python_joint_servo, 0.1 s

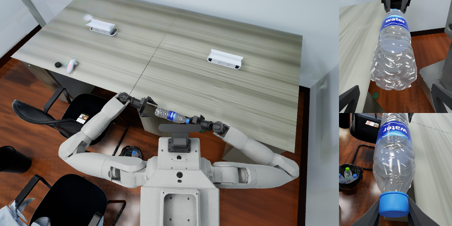R joints -8 -69 20 148 -47 -34 16, 354 -65 93, 39 82 -41, 92 -30 26, 31. L joints 41 72 -45 -114 54 -1 71, 427 165 98, -24 -91 -33, -94 31 -17, 89. Camera -151 24 1142, 47 3 -88, 3 -100 -2
right.servo_j([-0.148, -1.205, 0.356, 2.582, -0.822, -0.585, 0.273])
right.gripper.move(0.031)
left.servo_j([0.710, 1.259, -0.793, -1.992, 0.945, -0.011, 1.239])
left.gripper.move(0.089)

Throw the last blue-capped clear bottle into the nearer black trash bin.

right.gripper.move(0.000)
left.servo_j([0.713, 1.232, -0.798, -2.019, 0.924, 0.015, 1.208])
left.gripper.move(0.090)
